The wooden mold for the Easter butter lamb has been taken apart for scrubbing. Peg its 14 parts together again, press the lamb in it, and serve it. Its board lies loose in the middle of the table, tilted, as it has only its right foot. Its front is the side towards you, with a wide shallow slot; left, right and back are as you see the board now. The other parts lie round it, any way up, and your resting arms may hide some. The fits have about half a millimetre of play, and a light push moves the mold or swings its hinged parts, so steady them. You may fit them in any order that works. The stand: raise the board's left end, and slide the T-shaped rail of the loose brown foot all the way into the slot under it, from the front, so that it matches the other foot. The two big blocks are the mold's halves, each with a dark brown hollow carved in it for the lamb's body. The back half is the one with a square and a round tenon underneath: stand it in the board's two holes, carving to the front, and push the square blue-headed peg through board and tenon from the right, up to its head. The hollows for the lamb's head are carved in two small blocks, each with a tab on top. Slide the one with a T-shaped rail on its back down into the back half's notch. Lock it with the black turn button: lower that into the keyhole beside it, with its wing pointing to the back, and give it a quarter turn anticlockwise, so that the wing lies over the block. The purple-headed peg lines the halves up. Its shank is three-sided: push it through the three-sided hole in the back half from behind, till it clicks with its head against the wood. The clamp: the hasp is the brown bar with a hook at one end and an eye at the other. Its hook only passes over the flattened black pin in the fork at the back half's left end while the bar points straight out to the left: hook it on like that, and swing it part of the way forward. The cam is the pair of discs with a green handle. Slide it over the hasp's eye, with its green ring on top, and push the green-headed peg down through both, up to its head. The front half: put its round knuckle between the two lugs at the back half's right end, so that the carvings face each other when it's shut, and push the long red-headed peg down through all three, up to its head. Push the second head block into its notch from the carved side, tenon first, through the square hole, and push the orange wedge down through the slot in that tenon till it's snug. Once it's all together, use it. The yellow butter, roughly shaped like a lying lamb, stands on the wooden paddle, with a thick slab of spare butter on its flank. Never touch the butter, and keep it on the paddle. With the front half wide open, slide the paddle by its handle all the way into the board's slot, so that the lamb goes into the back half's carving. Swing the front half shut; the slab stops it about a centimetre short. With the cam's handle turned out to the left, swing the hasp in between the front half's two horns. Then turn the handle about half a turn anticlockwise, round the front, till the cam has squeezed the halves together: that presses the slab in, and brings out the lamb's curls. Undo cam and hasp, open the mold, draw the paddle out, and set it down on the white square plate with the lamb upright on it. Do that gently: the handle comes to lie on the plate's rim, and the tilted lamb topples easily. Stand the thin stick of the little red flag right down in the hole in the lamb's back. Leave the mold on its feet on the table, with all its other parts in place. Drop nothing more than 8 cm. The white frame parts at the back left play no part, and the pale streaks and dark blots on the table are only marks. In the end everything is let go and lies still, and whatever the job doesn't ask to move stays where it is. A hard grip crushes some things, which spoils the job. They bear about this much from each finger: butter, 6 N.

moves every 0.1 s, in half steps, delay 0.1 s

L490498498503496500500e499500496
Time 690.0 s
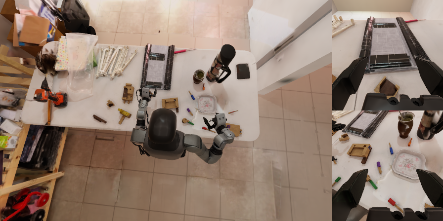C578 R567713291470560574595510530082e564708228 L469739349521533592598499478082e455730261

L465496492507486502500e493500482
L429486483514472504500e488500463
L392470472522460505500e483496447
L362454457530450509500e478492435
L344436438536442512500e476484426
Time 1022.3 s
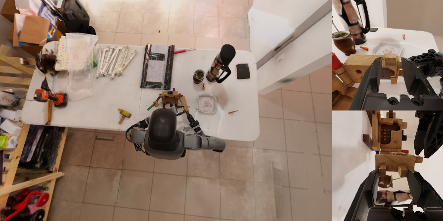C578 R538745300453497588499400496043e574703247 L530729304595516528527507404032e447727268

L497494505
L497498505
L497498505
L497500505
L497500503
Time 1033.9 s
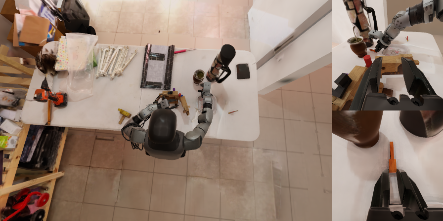C578 R573760352510577563599496489011e558703283 L517719314596515525523510403032e438721273

L418430580503494495500
L434436577505486493500
L461460550503488495500
L477480529500492497500
L490492513
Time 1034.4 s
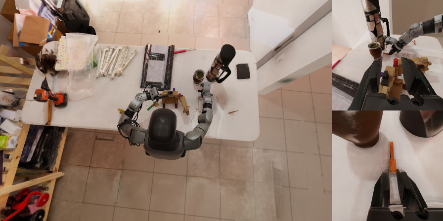C578 R573760352510577563599496489011e558703283 L503707328595512527526512404032e433714278

L492494509
L493492508
L493492508
L495496507
L497498505
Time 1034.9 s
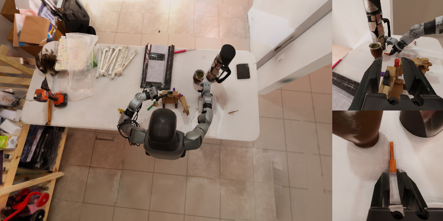C578 R573760352510577563599496489011e558703283 L502707328595512528527511404032e433714278

L498498504
hold
hold
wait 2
R500476500
R500452500
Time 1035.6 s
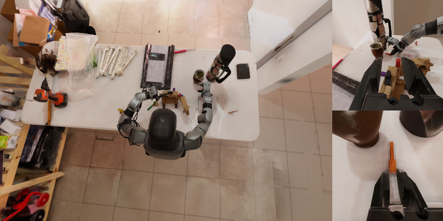C578 R574760352510577563599496489011e559702282 L502707329595511529528512405032e433713278

R495438481495498507490
R488434466491494515490
R494436425482484525490
R494436397476474535490
R484412397481464531490
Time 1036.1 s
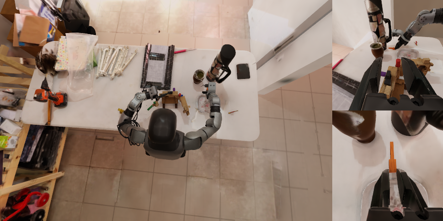C578 R578748341504583556600500494011e569696274 L502707329595511529528512405032e433713278

R463386417490458526490
R447366448503450513490
R438362465513446503490
R429364483522440490490e508438465
R424364492529436482490e500446472
